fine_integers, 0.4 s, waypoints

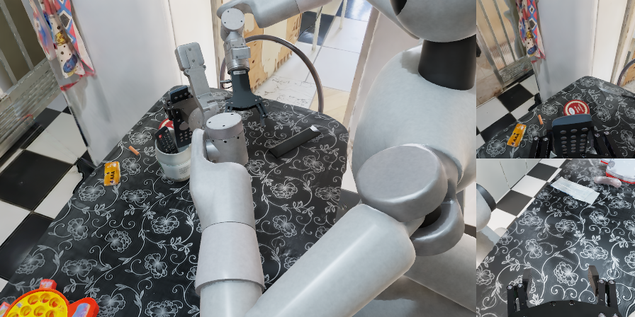R 369 -55 224, -49 70 -52, 82 57 0, 70. L 485 46 334, 76 -56 -34, -59 -80 0, 39. Camera 68 611 916, 29 -60 -75, -90 -43 -1
36934,-5489,22395,-10045,-19200,-5644,6984,48460,4586,33373,21937,-7244,15461,3875

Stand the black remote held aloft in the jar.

35586,-10536,20516,-8914,-23171,-3287,7060,54137,257,27981,24256,-4868,15499,0
